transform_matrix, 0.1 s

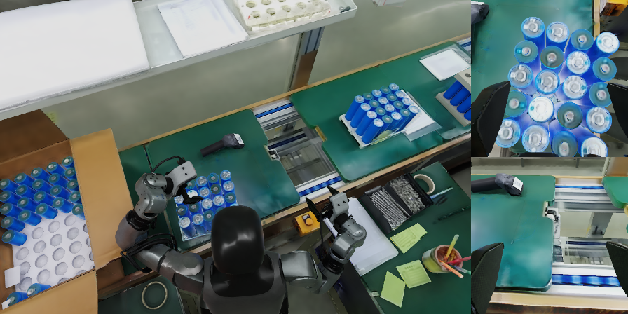R 238 -275 156, 88 38 -28, 38 -92 -3, 82. L 258 128 244, 24 -62 -75, -93 -37 1, 82. Camera -89 18 1059, 48 -2 -88, -7 -100 -1
right matrix: 0.272 0.382 0.883 0.238 0.078 -0.923 0.376 -0.275 0.959 -0.033 -0.281 0.156; gripper: 0.082
left matrix: 0.283 -0.929 0.238 0.258 -0.689 -0.370 -0.623 0.128 0.667 0.012 -0.745 0.244; gripper: 0.082

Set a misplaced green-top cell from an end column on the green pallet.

left matrix: 0.231 -0.959 0.166 0.253 -0.754 -0.285 -0.593 0.136 0.615 0.012 -0.788 0.233; gripper: 0.047
